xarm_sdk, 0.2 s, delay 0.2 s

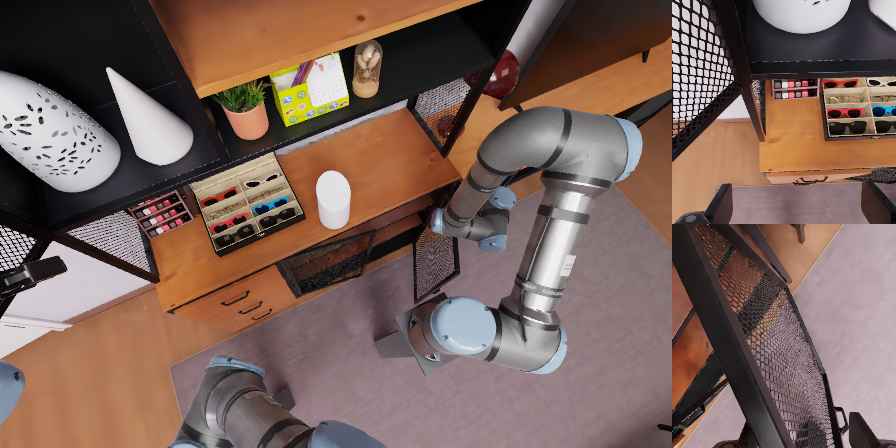R 265 -655 -531, 8 6 -99, -80 -59 -10, 63. L 377 352 129, 47 -4 -88, -3 -100 2, 87. Camera 53 -28 644, 35 -17 -92, -44 -90 0
right.set_servo_cartesian([265.0, -655.2, -530.7, -174.0, 0.1, -53.7])
right.set_gripper_position(611)
left.set_servo_cartesian([377.3, 351.7, 129.4, 178.4, -27.9, -1.1])
left.set_gripper_position(847)

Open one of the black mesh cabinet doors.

right.set_servo_cartesian([256.1, -691.8, -531.0, -174.1, 0.0, -46.5])
right.set_gripper_position(614)
